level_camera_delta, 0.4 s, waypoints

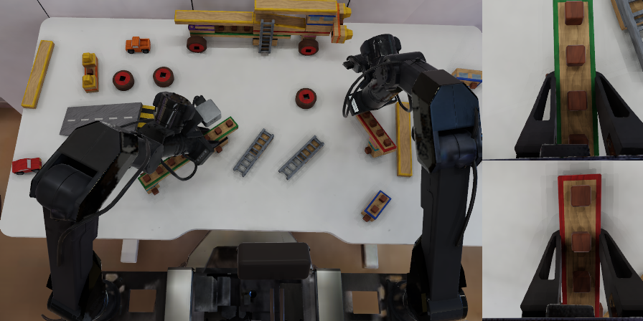R 295 923 446, -5 99 16, 95 0 32, 31. L -66 892 357, 50 77 38, 60 0 -80, 31. Camera 954, 0 95 32, 100 0 0

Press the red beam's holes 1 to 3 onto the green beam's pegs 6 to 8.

R500500500500500500469 L500508501500500500469
